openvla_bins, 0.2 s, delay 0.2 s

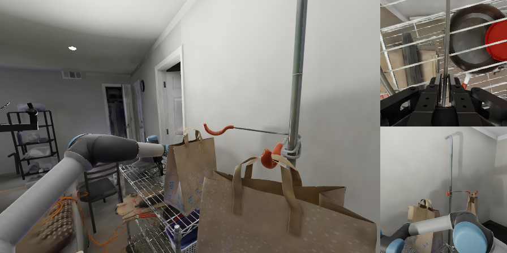R -222 362 1152, 19 96 22, 41 13 -90, 9. Camera 554, -3 -99 -16

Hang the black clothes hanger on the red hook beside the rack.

126 107 117 128 128 128 0
